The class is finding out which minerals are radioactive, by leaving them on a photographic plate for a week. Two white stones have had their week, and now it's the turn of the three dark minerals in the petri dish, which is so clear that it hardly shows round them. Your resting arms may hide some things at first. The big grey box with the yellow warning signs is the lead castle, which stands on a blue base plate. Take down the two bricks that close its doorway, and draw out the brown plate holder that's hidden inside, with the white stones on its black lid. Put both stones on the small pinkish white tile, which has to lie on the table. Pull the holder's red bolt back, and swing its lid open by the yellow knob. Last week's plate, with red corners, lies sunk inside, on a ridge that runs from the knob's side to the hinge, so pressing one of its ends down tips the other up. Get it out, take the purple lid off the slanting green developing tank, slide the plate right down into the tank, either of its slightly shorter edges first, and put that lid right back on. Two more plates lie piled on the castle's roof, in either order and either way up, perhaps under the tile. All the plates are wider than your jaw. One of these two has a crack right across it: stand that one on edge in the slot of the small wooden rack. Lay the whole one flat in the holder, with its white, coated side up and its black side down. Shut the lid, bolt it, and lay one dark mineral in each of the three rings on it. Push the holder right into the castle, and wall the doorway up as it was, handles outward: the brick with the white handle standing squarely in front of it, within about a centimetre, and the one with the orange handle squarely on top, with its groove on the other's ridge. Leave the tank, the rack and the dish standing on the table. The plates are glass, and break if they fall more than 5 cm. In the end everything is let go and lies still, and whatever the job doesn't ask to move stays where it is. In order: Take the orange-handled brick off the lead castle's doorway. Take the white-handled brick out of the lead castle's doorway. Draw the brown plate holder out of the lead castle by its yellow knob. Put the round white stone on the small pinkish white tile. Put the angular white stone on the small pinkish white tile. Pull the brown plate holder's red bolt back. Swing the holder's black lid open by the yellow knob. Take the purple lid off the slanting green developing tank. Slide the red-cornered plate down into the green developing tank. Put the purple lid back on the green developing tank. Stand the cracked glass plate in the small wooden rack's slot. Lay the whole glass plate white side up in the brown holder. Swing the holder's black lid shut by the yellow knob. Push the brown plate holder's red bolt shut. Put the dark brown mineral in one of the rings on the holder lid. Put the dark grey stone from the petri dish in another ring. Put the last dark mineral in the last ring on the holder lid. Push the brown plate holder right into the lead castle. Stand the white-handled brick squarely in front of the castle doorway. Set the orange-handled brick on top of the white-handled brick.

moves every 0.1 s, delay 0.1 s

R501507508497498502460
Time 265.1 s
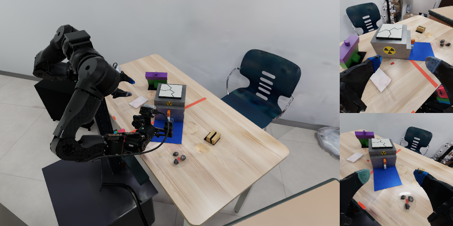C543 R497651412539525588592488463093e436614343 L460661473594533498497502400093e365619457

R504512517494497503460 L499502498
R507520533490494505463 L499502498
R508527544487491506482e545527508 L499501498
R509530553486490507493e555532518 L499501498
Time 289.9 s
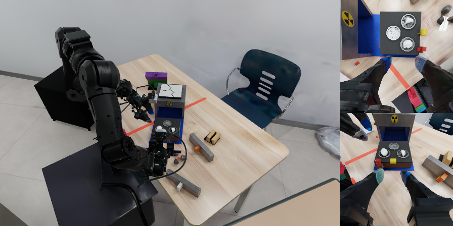C543 R498684410509537593600499490035e469619346 L485681437552585495490500400049e403641442

L506506496502501505500
L502502499
hold
hold
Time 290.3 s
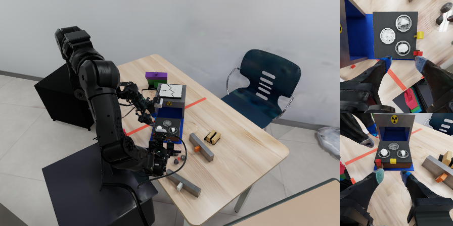C543 R498684410509537593600499490035e469619345 L488683435547588496489501401049e410642445

hold
L504504499500504499500
L507510499500508499500
L509517500500508500500
L509522501501506501500e515500521
L508521500501503501500e515500520
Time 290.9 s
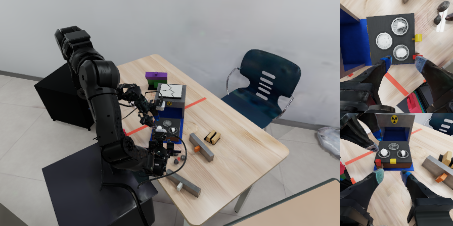C543 R498684410509537593600499490035e469619345 L491689433547588489480498402049e413642448

L508518504
L504510503501500500460
L501503501500500500460
L501500500500500500466
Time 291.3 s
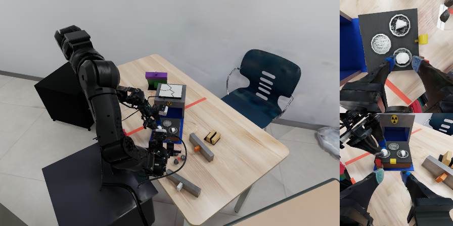C543 R498684410509537593600499490035e469619345 L493693433546588489479499402027e416642452

L501500501501500500474
L501499500501500500474
L500500500500500500474
L500500500
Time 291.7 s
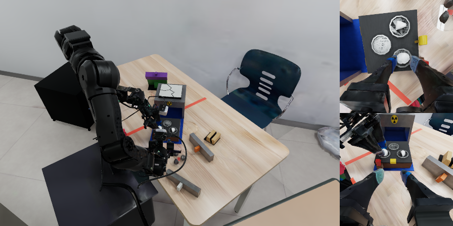C543 R498684410509537593600499490035e469619345 L493693433546588490479500402027e416642452

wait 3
L500492501
L499484502
L493478512
L483478522500501499490e483499527
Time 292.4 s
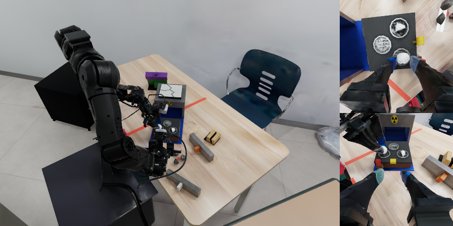C543 R498684410509537593600499490035e469619345 L492688435546588490479500402027e414641455

L473485539e472496537
L470490551
L470498560501500499490
L470505560
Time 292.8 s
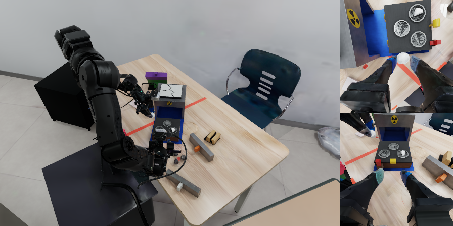C543 R498684410509537593600499490035e469619345 L482684450546588489478499403027e405640466

L471511561
L473514561500500500490
L474518563501501501490
L475520564
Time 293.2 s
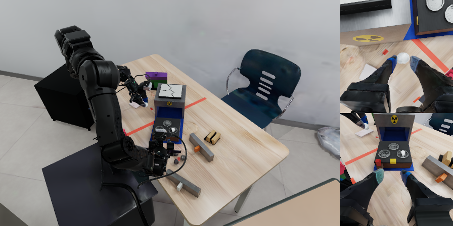C543 R498684410509537593600499490035e469619345 L471689477548587487475500403027e394632478

L479517559501501501490
L482513557501501501490
L487508543501501502490
L491505532501501502490
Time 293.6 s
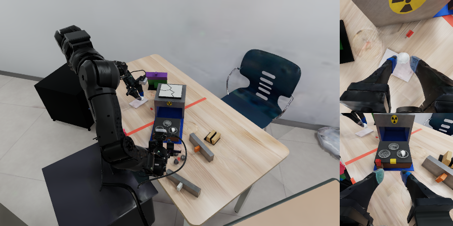C543 R498684410509537593600499490035e469619345 L463695498546588487473499404027e393627484

L497502515e504492511
L498500507e501493509
L498500502
hold
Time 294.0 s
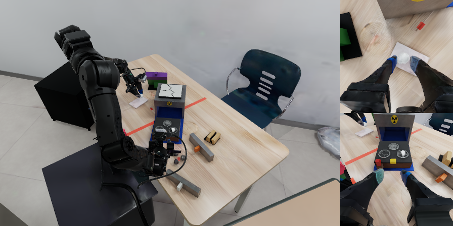C543 R498684410509537593600499490035e469619345 L463695501545588486471500404027e395626487

hold
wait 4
L500507501
L500513501501499500490
L499515499
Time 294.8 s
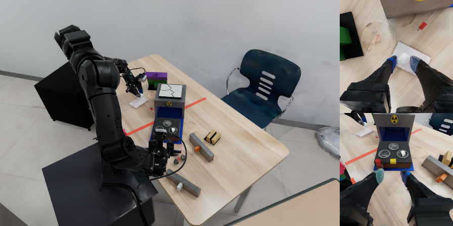C543 R498684410509537593600499490035e469619345 L463697502546588488473501404027e395625488

L501513498e507499504
L501507499500500500515e505497505
L499502501500500500515
L500500502500500500512
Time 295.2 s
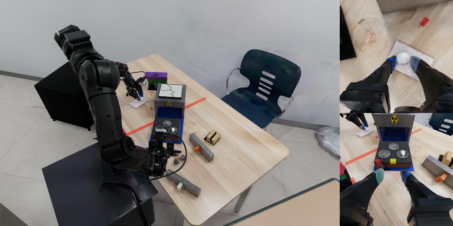C543 R498684410509537593600499490035e469619345 L463700501546588487472500404034e397626488

hold
hold
hold
hold
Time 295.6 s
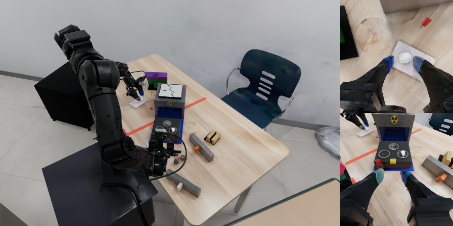C543 R498684410509537593600499490035e469619345 L463700502546588487472501404040e397625488

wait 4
L497491501
L495481501
L498472492502502498500
L502469480503504496500
L510471460501506494500e485488504
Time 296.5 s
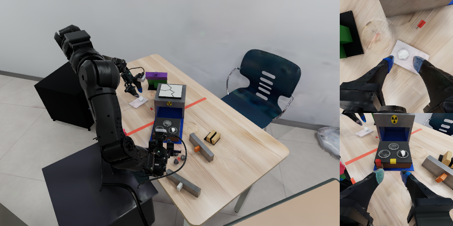C543 R498684410509537593600499490035e469619345 L462691499547587488470503405040e392622490

L515474448500507494500e492494501
L518485437497507496500
L519493435496505496500
L522498434496504495500
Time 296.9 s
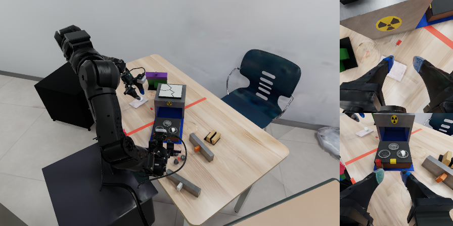C543 R498684410510537593600499490035e469619345 L468684481551584485465505406040e390622488

L524499436497503495500
L530499439497503496500
L535498442498504496500
L543496450499504496500
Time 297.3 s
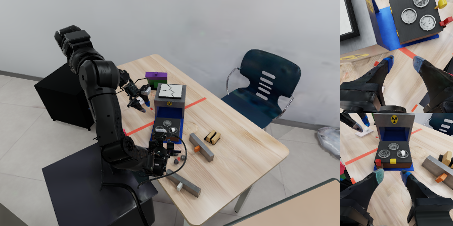C543 R498684410510537593600499490035e469619345 L481684453556580479460504408040e400633478

L546497455499503499500
L547497464499502500500e548512471
L545498471498502501500e547505474
L532501481498501502500
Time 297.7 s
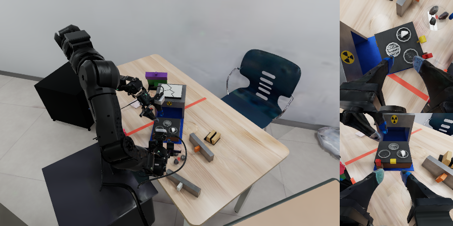C543 R498684410510537593600499490035e469619345 L498684437555580475457501410040e416639469

L524500489
L511501495
L504499498
hold
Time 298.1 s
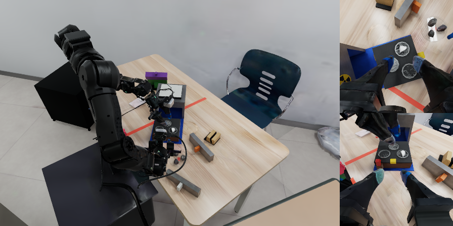C543 R498684410510537593600499490035e469619345 L504684435554580475457500410040e425638465

hold
L505505498500501500500
L508511496
L510516494
L511519493501501501500
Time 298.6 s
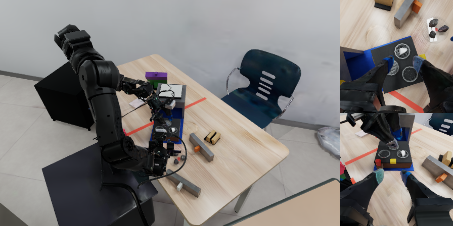C543 R498684410510537593600499490035e469619345 L506687434554580474457500410040e427638464

L510517494e518494497
L509514496e516493499
L506508500501501500460
L502502500500500500460
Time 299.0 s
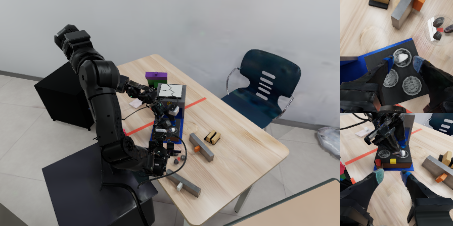C543 R498684410510537593600499490035e469619345 L510693432553581474455501411026e432636462

L501499500500500500475
L500499499500500500481
L500499499500500500481
L500499499500500500481
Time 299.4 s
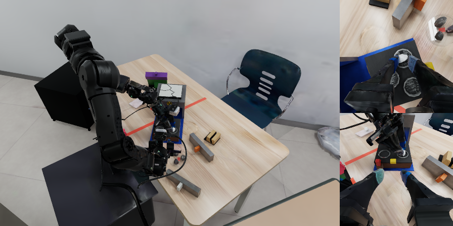C543 R498684410510536593600499490035e469619345 L510693432553581474455501411020e432636462

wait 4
L500493500
L500485501
L492478507499496499490
L482478515499492499490
L466484525499490499490
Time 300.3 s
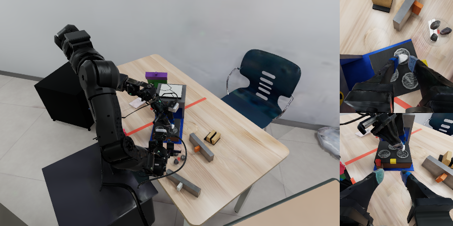C543 R498684410510537593600499490035e469619345 L507686434554581477459501409020e427637466

L456489532500489499490e451502526
L451498540501490500490e447496527
L453503541500493499490
L455508544500493498490
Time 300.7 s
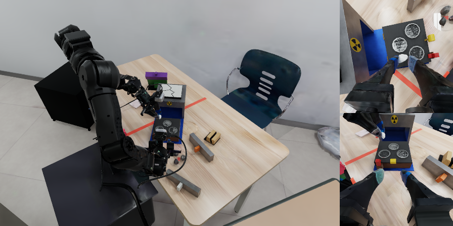C543 R498684410510536593600499490035e469619345 L489684449557580484472501404020e408636475

L456511547501494498490
L458513548501495499490
L461514550501496500490
L463514553501496500490
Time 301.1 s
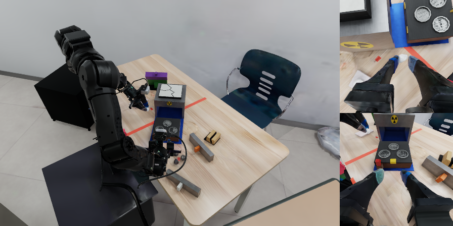C543 R498684410510536593600499490035e469619345 L473688467561578488479502402020e392628483

L463515557501495501490
L467513553501495503490
L471510549500494504490
L480506536500495502490
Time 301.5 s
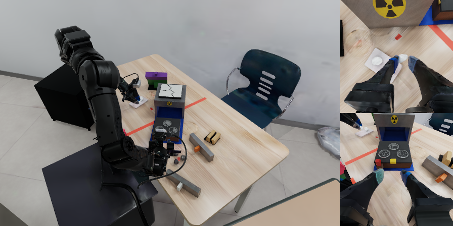C543 R498684410510536593600499490035e469619345 L460693487560580491485500401020e385620487

L485505527500496502490e495496500
L492503512
L497501505
hold
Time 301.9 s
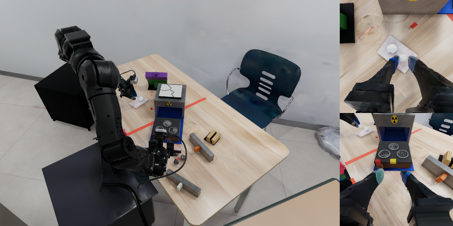C543 R498684410510536593600499490035e469619345 L456694494558581494489501401020e384619488

hold
hold
hold
L500506499
L500513499
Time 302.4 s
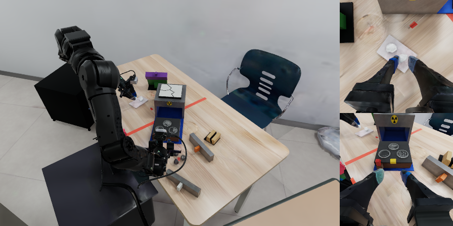C543 R498684410510536593600499490035e469619345 L456695494559580494489500401020e384619487

L499515500
L499513501
L500507501500500500515
L500503501500501500515
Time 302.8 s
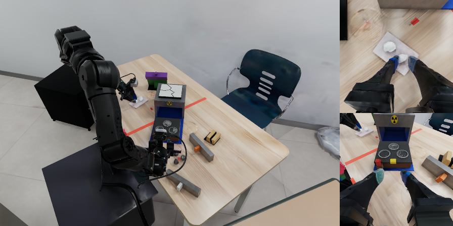C543 R498684410510536593600499490035e469619345 L456699494559580493490499400020e385622486

L500500501501501500512
hold
hold
hold
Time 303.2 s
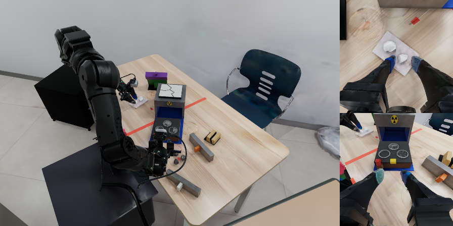C543 R498684410510536593600499490035e469619345 L456700494559580493490499401033e385622486

hold
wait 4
R496501503496501501500 L498494500
R492502506492501502500 L496488500
R485500512488500502500 L494486501
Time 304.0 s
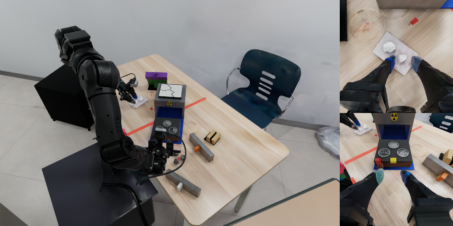C543 R497685410510541591599500489035e469618345 L456698493559580493488500401033e385621486

R482501516484499502500 L495486502
R479500518483499503500 L497491501
R480500518483499502500 L498497501
R484499514489499501500
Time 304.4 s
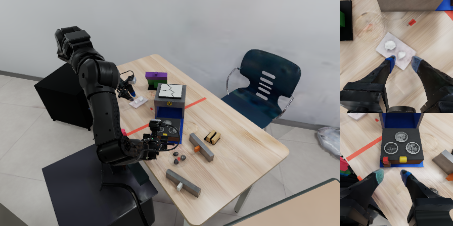C543 R490687416508566575599499489035e468615342 L454694494559581493488500401033e382618488

R489498511494500501500
R494500506496500501500
R497498505
R500499503
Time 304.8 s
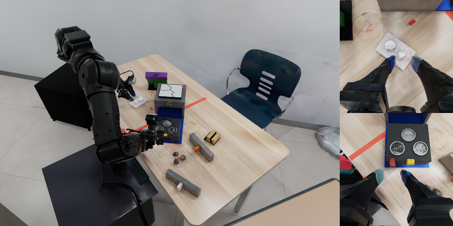C543 R487687418508571570599499490035e468615342 L454694494559581493488500401033e382617488

R499500502
R499500502
hold
hold
hold
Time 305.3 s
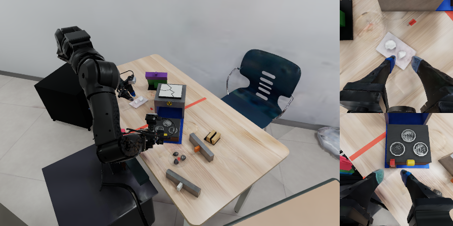C543 R487687418508570571599499490035e468617343 L454694494559581493488500401033e382617488

hold
R501507507
R502514514
R501516516
R501516514
R500510508500500500465
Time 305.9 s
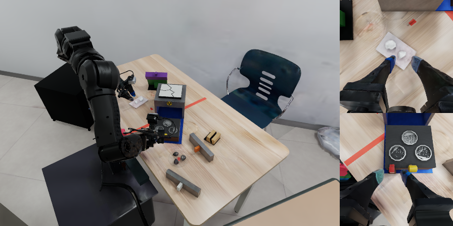C543 R488692424508570571599499489035e467622347 L454694494559581493488500401033e382617488

R500504502500500500465
R500501499500499500479
R500501498499499500489
R500501498499500500489
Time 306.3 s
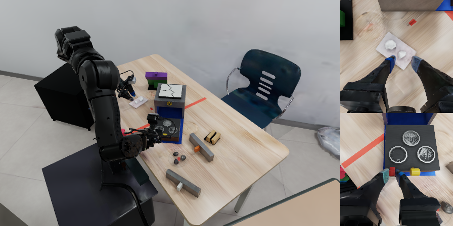C543 R488693425508570571599500489012e466623348 L454694494559581493488500401033e382617488

R500501499500500500489
hold
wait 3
R500500495
R500500491
